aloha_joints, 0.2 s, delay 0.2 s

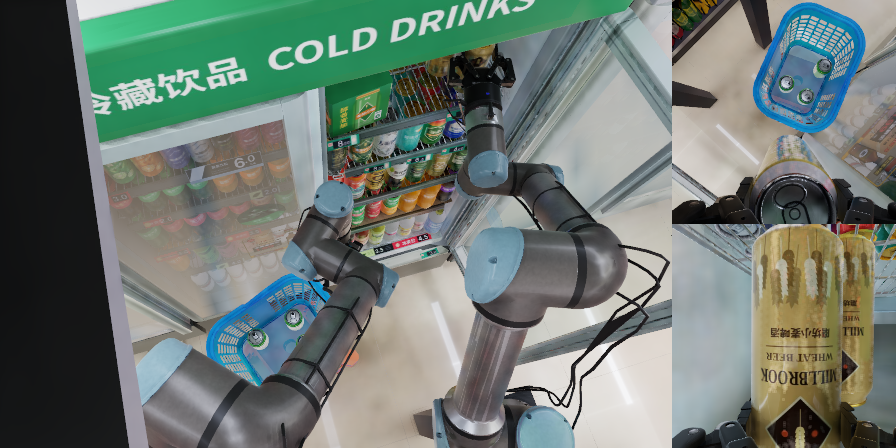R joints 69 -54 99 -225 -87 0, 794 -448 350, 95 -30 1, 30 95 0, 67. L joints 45 -61 97 -125 -90 3, 529 -41 57, 0 0 -100, 74 67 0, 67. Camera 160 63 1302, 32 -10 -94, -28 -96 0
[0.777, -1.073, 1.696, -2.186, -1.571, 0.044, 0.77, 1.207, -0.946, 1.728, -3.925, -1.512, 0.001, 0.76]

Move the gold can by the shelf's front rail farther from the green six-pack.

[0.777, -1.073, 1.696, -2.186, -1.571, 0.044, 0.51, 1.161, -0.894, 1.689, -3.932, -1.583, -0.003, 0.51]
